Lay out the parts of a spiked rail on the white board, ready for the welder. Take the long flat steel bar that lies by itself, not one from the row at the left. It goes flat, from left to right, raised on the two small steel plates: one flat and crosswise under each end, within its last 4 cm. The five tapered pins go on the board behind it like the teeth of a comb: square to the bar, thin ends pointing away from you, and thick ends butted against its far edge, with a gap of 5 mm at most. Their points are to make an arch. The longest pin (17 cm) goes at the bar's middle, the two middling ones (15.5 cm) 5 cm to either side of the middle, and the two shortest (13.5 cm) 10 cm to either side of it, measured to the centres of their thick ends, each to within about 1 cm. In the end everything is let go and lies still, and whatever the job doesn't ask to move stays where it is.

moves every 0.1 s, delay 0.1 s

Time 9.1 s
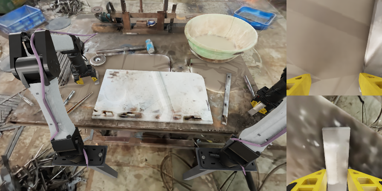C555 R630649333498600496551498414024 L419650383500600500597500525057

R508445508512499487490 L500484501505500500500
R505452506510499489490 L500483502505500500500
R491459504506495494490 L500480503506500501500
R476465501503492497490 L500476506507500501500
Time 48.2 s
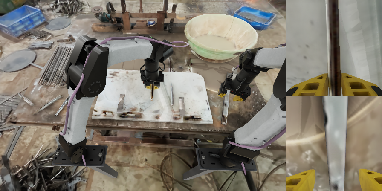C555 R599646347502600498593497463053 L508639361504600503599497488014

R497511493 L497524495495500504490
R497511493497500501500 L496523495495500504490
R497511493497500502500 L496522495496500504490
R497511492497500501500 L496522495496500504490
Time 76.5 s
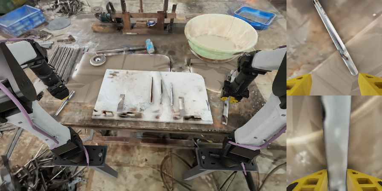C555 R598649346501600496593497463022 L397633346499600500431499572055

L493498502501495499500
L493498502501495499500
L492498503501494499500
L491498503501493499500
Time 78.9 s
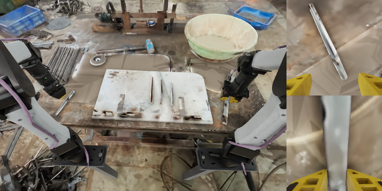C555 R598649346501600496593497463022 L393634347500600501424499565055

L505532503
L504527505
L502522506
L501518505
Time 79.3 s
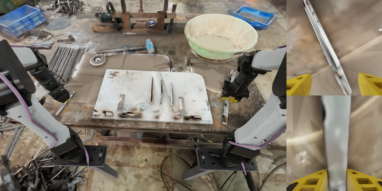C555 R598649346501600496593497463022 L393643347501600500423501564055

L502517503
L503513502
L503512501
L503513500
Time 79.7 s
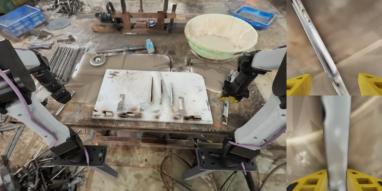C555 R598649346501600496593497463022 L393646347500600501423500564055

L504514500
L504513499
L504511499
L504508499
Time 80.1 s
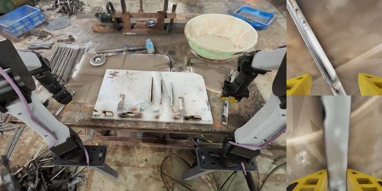C555 R598649346501600496593497463022 L393649348500600501423499564055

L504507499
L504506499
L505506498
L505506498
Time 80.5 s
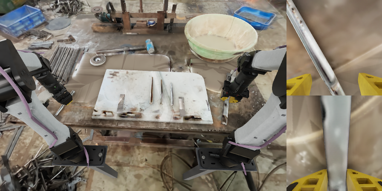C555 R598649346501600496593497463022 L393649348500600502423499564055

L505506498
L504504498
L502502499
hold
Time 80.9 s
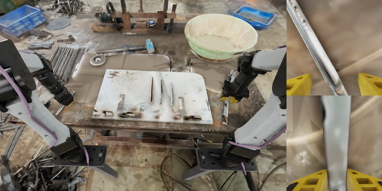C555 R598649346501600496593497463022 L394650347500600501424499565055

hold
hold
hold
L500500500500499500467
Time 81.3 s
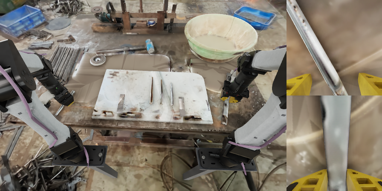C555 R598649346501600496593497463022 L394650348500600501424499565055

L500500500500500500467
L500500500500500500461
L500500500500500500478
L500500500500500500488
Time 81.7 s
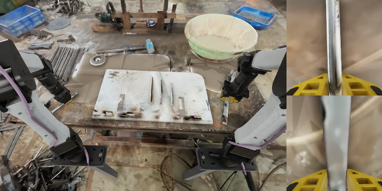C555 R598649346501600496593497463022 L394650348500600501424499565013

L500500500500500500488
L500500500500500500488
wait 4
L498487504505500502490
L496474508509500505490
L495459510513500507490
L494446513517500508490
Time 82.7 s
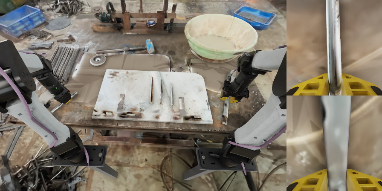C555 R598649346501600496593497463022 L394648348499600504424497565013

L504447510512506506490
L514453507507513503490
L524465506503520501490
L529473505501524500490
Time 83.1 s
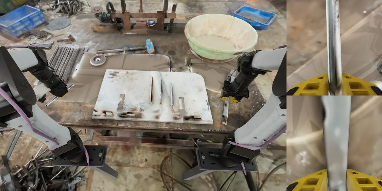C555 R598649346501600496593497463022 L396636350494599514428486568013

L531480504501527500490
L531483505502528500490
L531484506503528501490
L531486506504528501490
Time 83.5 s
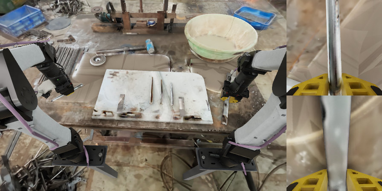C555 R598649346501600496593497463022 L406634351499599511448490585013

L531488506503528501490
L531490504503528500490
L531492503502528500490
L532492503502529500490
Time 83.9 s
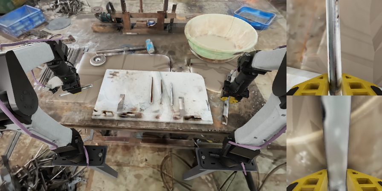C555 R598649346501600496593497463022 L417633353503599511473490596013

L532493503502529501490
L532493503502528501490
L532494504501528500490
L531495504501528500490
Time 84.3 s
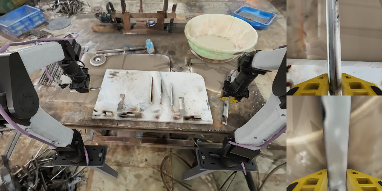C555 R598649346501600496593497463022 L428633354505600509501491600013

L531495506501528500490
L532493508502528500490
L533492510503528500490
L533492510503528500490
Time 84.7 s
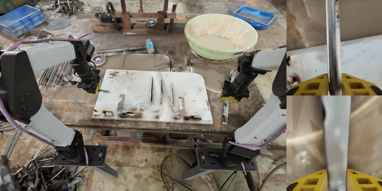C555 R598649346501600496593497463022 L439634354506600504529494595013

L532493509502528501490
L532494509502528501490
L532494508502528501490
L532494508502528501490
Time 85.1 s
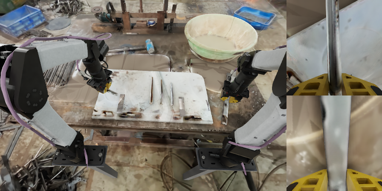C555 R598649346501600496593497463022 L451635356506600501555495584013

L532493508502528501490
L532493509503528501490
L531493509503528501490
L531494508503528501490
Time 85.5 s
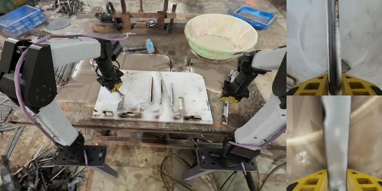C555 R598649346501600496593497463022 L462636356506600499576496565014

L531494509503528501490
L531494508503528502490
L531494508503528502490
L531494508503528502490
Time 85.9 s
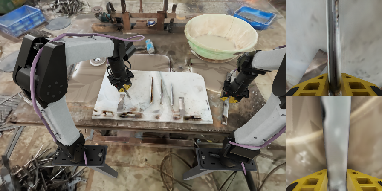C555 R598649346501600496593497463022 L474636357504600497591497542014

L531495508503529501490
L531496508503529501490
L531499508503529501490
L529501508504527501490
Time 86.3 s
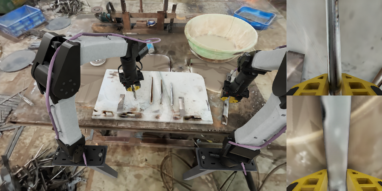C555 R598649346501600496593497463022 L486637358502600497599498516014

L521500508504521501490
L514503508504515501490
L510504510504511500490
L509506511504509499490
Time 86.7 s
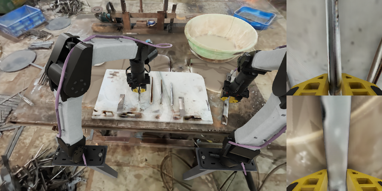C555 R598649346501600496593497463022 L492640357500600496600500496014

L510505511504507498490
L509502510504506498490
L507502509504504498490
L505503508504503499490
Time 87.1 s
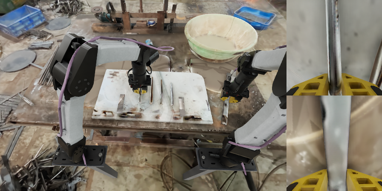C555 R598649346501600496593497463022 L494643357499600496600500491014

L504505508504503499490
L503506506503503500490
L502506505502503500490
L502504505502502500490
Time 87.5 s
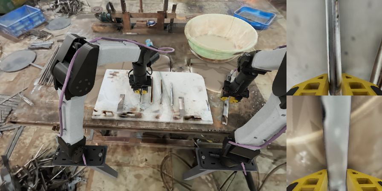C555 R598649346501600496593497463022 L494645358500600497600500490014

L502502505502502499490
L502501505502502499490
L502500505502502499490
L502499505502502499490
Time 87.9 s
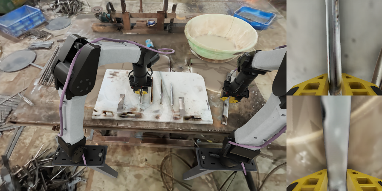C555 R598649346501600496593497463022 L494646358500600497600500490014

L502499505502502499490
L501499505
L501499504
L500499503
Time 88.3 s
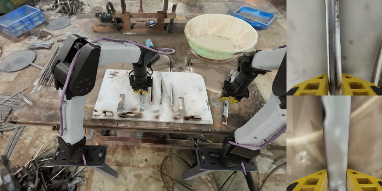C555 R598649346501600496593497463022 L495646359501600498599499489014

L500499502
hold
hold
hold
L500499501501500500525
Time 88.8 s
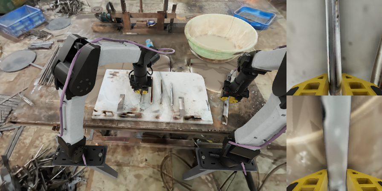C555 R598649346501600496593497463022 L495646359501600499599499488014

L500499501500500500525
L500499501500500500520
L501499500
hold
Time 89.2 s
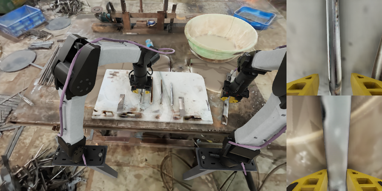C555 R598649346501600496593497463022 L495646359501600499599499488037

hold
L502482503504499497500
L504466505508500493500
L496450505510498492510
L488437504511496492510
L473450501508494495505
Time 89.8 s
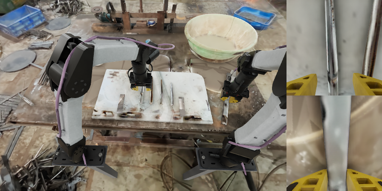C555 R598649346501600496593497463022 L496638360505600505599495488044

L459470499504491498500
L453488497501490501500
L450499493499490502500
L453499493500491502500
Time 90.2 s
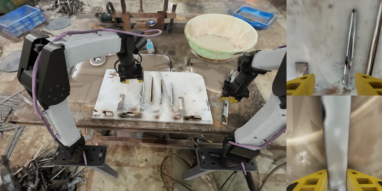C555 R598649346501600496593497463022 L484628361508599511600493497047

L454498494501492501500
L455496497502492500500
L455497497503492500500
L458498498503492500500
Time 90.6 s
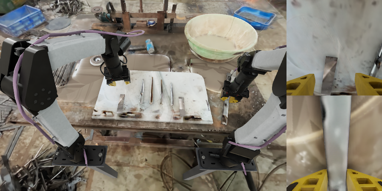C555 R598649346501600496593497463022 L468628360504599509600495508047

L458499497503493500500
L458499498503493500500
L463499498503494500500
L463499498503494500500
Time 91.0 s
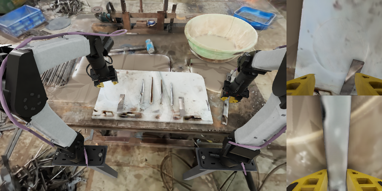C555 R598649346501600496593497463022 L454628360502599510598496519047

L462499498503494500500
L468499497503495500500
L466499497502494500500
L465500497503494500500
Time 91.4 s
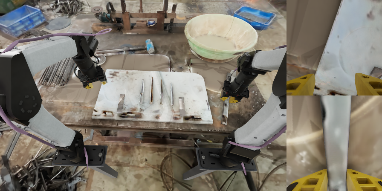C555 R598649346501600496593497463022 L441628359501599511596496527047

L470500497502495500500
L468500496502495500500
L466499497503495500500
L473500497503496500500
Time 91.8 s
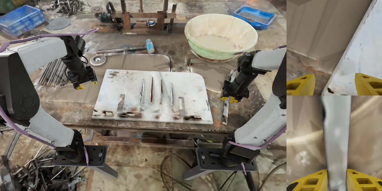C555 R598649346501600496593497463022 L430629359499599511594497535047

L469500496503495500500
L468500497502495500500
L474500497502496500500
L469500498502495500500
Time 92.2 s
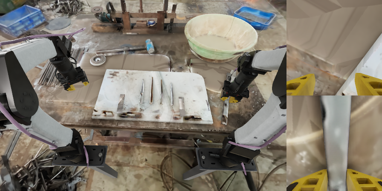C555 R598649346501600496593497463022 L418629358497599511590498543047

L467500499503495500500
L471501501503496500500
L467501502502494500500
L466501504502495500500
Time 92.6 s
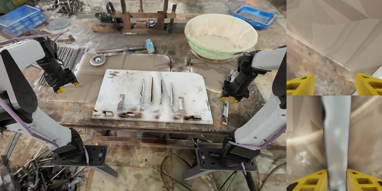C555 R598649346501600496593497463022 L407629356495599511587498550047

L468500505503495500500
L464500504503494500500
L463500504503494501500
L462500505503494501500
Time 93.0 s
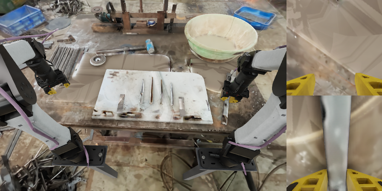C555 R598649346501600496593497463022 L395630356494599510582499557047

L460500504503493501500
L459500504503493501500
L456500504503493501500
L469500504503495501500
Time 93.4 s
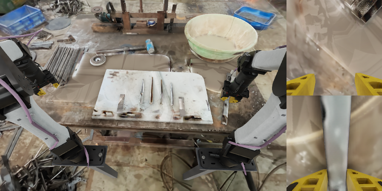C555 R598649346501600496593497463022 L382631356492599510577500564047

L469500504503495501500
L466500503502495501500
L459500504502493501500
L455502500502491500500
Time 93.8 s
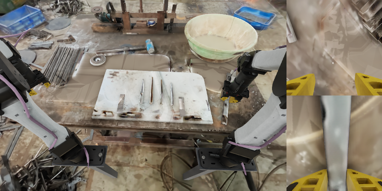C555 R598649346501600496593497463022 L370631356490599510572500570047

L456502499501491500500
L466501499501494500500
L470501500501494500500
L474501499500495500500
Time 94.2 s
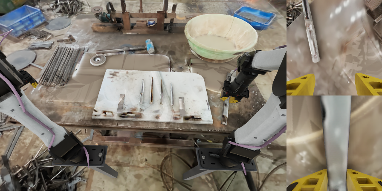C555 R598649346501600496593497463022 L356631356488599510564500576047

L475502499500495500500
L480502499500496500500
L485503498500496499500
L487502498500497499500
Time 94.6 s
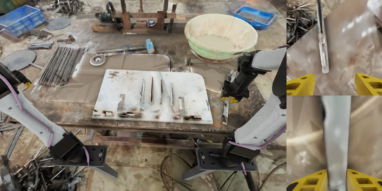C555 R598649346501600496593497463022 L348631356487599510561500579047

L487502499500497500500
L488502498500497500500
L489502499500497500500
L492502499
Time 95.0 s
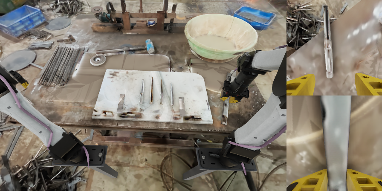C555 R598649346501600496593497463022 L344632356486599509559501581047

L492502499
L492502498500497499500
L491502499500497499500
L493502499
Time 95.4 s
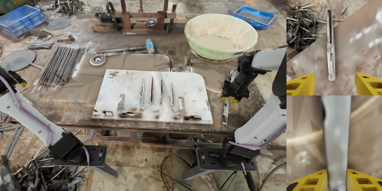C555 R598649346501600496593497463022 L342632356486599509558501581047

L497502499
L499502499
L498502499
L498502499
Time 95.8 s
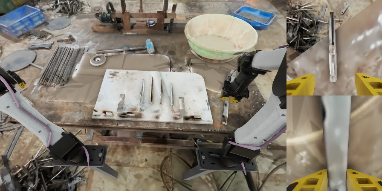C555 R598649346501600496593497463022 L341632355487599508558501582047

L498502500
L498502500
L498501500
hold
hold
